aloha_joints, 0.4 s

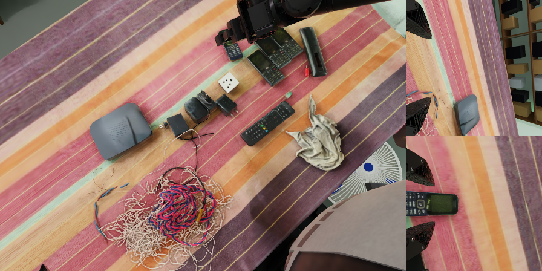R joints -71 -47 97 -84 -127 12 -51, 554 -282 42, 41 -14 -90, -31 -95 0, 60. L joints 13 16 46 -131 -18 54 -81, 371 454 219, 74 -29 -60, -38 -93 -1, 92. Camera 233 114 771, 19 -16 -97, -66 -75 0
[0.229, 0.283, 0.804, -2.285, -0.316, 0.938, -1.407, 1.00, -1.236, -0.816, 1.700, -1.459, -2.221, 0.209, -0.886, 0.65]

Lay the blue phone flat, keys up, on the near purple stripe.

[0.229, 0.283, 0.804, -2.285, -0.316, 0.938, -1.407, 1.00, -1.228, -0.808, 1.689, -1.451, -2.238, 0.200, -0.908, 0.66]
